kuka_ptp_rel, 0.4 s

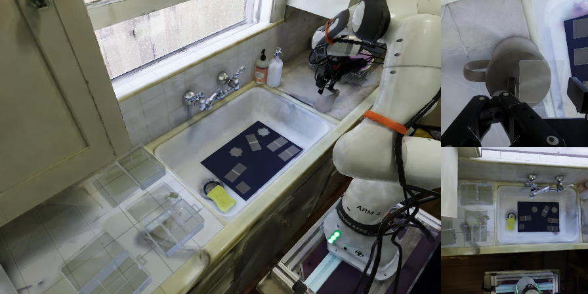R joints -52 36 2 -99 0 135 -38, 432 -513 112, 0 1 -100, 22 98 1, 61. Camera -49 565 868, 51 -46 -73, -67 -74 0

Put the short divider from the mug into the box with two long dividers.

PTP_REL {A1 3.39, A2 -5.64, A3 -1.55, A4 -4.99, A5 -2.59, A6 1.35, A7 3.94}
GRIP(61.5)
